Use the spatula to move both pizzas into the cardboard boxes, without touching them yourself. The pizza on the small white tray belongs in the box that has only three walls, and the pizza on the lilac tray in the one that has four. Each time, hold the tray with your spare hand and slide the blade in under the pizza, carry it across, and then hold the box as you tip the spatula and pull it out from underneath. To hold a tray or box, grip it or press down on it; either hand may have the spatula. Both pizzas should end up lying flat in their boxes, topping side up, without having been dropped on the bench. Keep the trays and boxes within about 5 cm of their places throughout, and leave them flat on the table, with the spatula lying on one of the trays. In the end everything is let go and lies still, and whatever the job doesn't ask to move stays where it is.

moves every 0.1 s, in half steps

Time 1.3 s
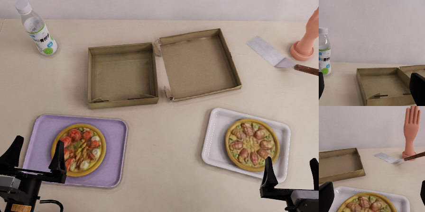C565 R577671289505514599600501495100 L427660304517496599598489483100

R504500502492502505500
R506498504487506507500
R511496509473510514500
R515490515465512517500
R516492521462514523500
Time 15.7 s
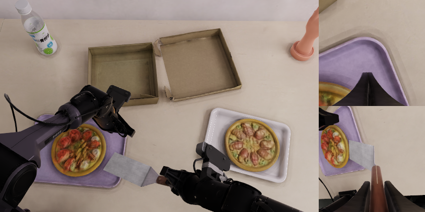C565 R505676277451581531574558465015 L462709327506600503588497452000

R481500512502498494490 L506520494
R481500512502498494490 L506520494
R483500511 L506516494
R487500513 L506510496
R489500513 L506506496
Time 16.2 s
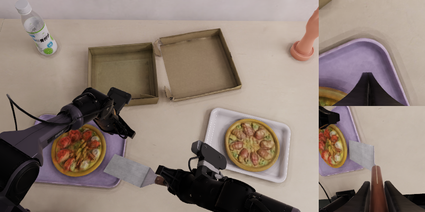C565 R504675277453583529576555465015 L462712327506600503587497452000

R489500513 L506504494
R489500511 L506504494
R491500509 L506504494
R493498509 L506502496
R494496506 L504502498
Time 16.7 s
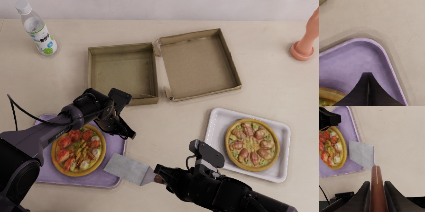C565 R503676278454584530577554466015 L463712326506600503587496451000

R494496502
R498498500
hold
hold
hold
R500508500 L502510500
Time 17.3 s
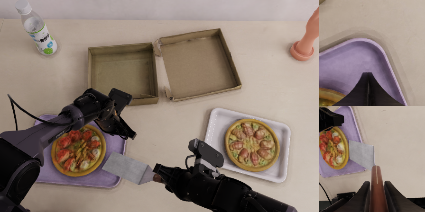C565 R503675278453583531576555466015 L463713326506600503587496451000

R498516500 L502520500
R498524498 L504526500
R500532498500500500490 L504526502
R502534496 L502522502
R502534496 L502520502
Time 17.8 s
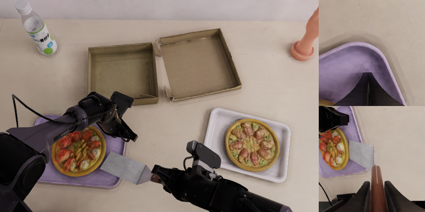C565 R501679278452582532575557467015 L464718326506600502587496451000

R504530496498500500490 L500518500
R504528498 L498516498498498500500
R504526498500500502490 L496516494496498502500
R504526496502498504490 L495518492494498502500
R504528496502500506490 L495518492494498502500
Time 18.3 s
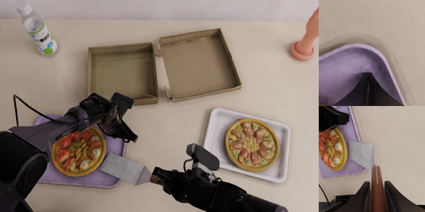C565 R501683278450580532574559467015 L464719326506600502587496451000

R504530498503500508490 L495516492
R502532500503500510490 L495516492
R500532502505498510490 L495516492
R492536505505498512490 L495516492
R485538507505498514490 L495516492
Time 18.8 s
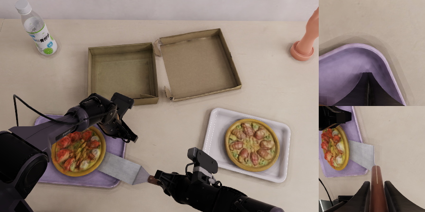C565 R500688279444575534570565470015 L464719326506600502587496451000

R469540514507500515490 L495516492
R457542519507498515490 L495516492
R448538526507498513490 L495516492
R442534527505498514490 L495516492
R440534527505498514490 L495516492
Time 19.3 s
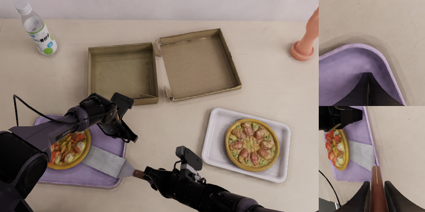C565 R489696284435566538561575474015 L464719326506600502587496451000

R438536527505498514490 L495516492
R436526529505498508490 L495516492
R434514529 L495516492
R436506529 L495516492
R438504527 L495516492
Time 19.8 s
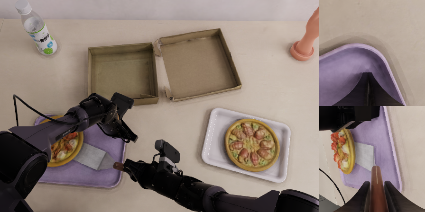C565 R474700291431561539556579476016 L464719326506600502587496451000

R444504524 L495516492
R450504522 L495516492
R459504519 L495516492
R467504517 L495516492
R475504512500500498490 L495516492
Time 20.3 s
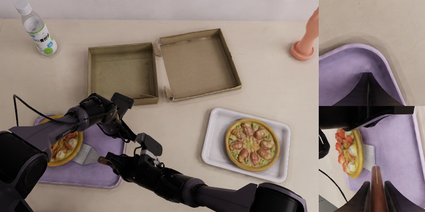C565 R464700295430561538557579477015 L464719326506600502587496451000

R479504510 L495516492
R483504507 L495516492
R485504507 L495516492
R487502507 L495516492
R487502507 L495516492
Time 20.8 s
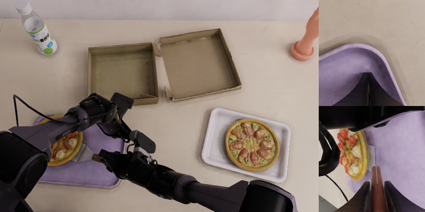C565 R459700297430560538556579477015 L464719326506600502587496451000

R489502507 L495516492
R489502507 L495516492
R496500504502500500490 L495516492
R504498500502500504490 L495516492
R508488497505500510490 L495516492
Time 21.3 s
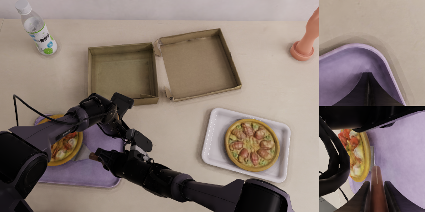C565 R458700297430560538556580478015 L464719326506600502587496451000

R512480497505500514490 L495516492
R510472497507500513490 L495516492
R506468500505500514490 L495516492
R502460500507500511490 L495516492
R500452502507500513490 L495516492
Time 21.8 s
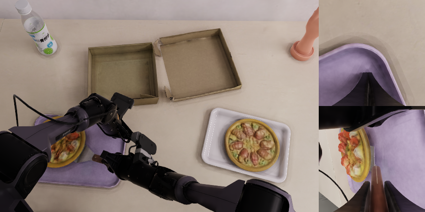C565 R460701296429558539554581478015 L464719326506600502587496451000

R498446504507500513490 L495516492
R496444504507502513490 L495516492
R496448504505502514490 L495516492
R496456504505500512490 L495516492
R496462504505500512490 L495516492
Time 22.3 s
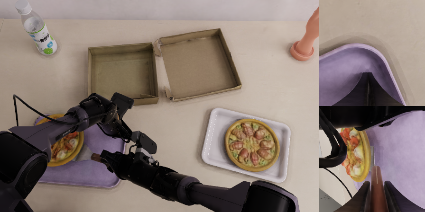C565 R460698296427556539553582479015 L464719326506600502587496451000

R498466504505502510490 L495516492
R498464504505502510490 L495516492
R496464506505502510490 L495516492
R496468504505500510490 L495516492
R496478504505500508490 L495516492
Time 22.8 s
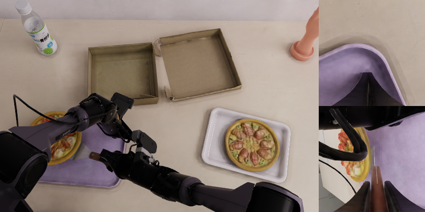C565 R459695296426554540550584480015 L464719326506600502587496451000

R498490502 L495516492
L495516492
L495516492
L495516492
L495516492
L495516492
L495516492
L498496498498498500500
L500474502502498498500
R500488500 L502446506
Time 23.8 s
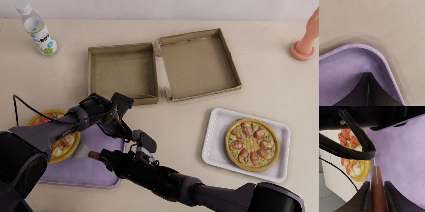C565 R459694297425552541549585481015 L464718326506600502587496451000

R500476500 L505420508504498498500
R502466500 L505402512506498498500
R500470502 L505426510
R507466511498504500490 L502426506504498498500
R514458519500506502490 L500418504506498498500
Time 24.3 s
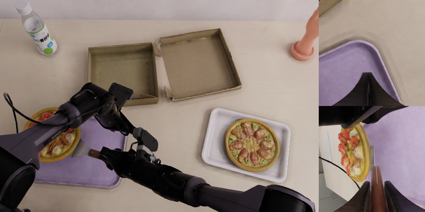C565 R460690297425552541549585481015 L465706327508600504587495451000

R518452525500508502490 L500402506508498495500
R514460521500506502490 L500422504506498496500
R518474527500508500490 L492424507508494497514
R527486534500510500490 L485420511508490497507
R533492540500512500490 L479406516512486497500
